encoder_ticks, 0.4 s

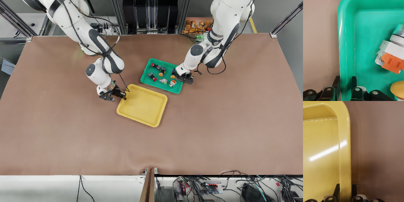R joints 22 27 13 -131 48 172 6, 476 -206 28, 11 32 -94, -31 -89 -34, 15. L joints -23 15 -14 -151 14 166 -29, 327 262 27, 0 -1 -100, -35 -94 1, 16. Camera 828 26 939, -34 -2 -94, 0 100 -2
2301,2357,2191,562,2596,4003,2114,15,1785,2215,1892,335,2210,3940,1715,16

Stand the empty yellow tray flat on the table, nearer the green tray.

2294,2357,2200,559,2602,4004,2104,46,1788,2212,1890,326,2208,3940,1719,0
